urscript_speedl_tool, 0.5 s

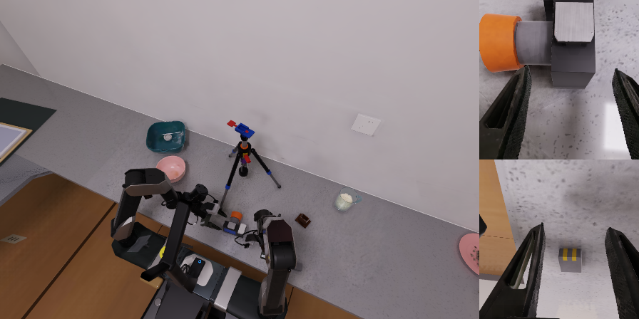R 140 1099 309, 23 96 -14, 35 5 94, 40. L -77 1085 444, 78 56 -27, -33 0 -94, 56. Camera 1152, 0 81 59, 100 0 0

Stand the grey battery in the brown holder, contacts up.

speedl(in_tool([-0.070, -0.009, 0.026, -0.09, -0.51, -0.09]), a=5) # right
rq_move(139) # right
speedl(in_tool([0.007, -0.082, -0.081, 0.10, 0.28, -0.11]), a=5) # left
rq_move(72) # left
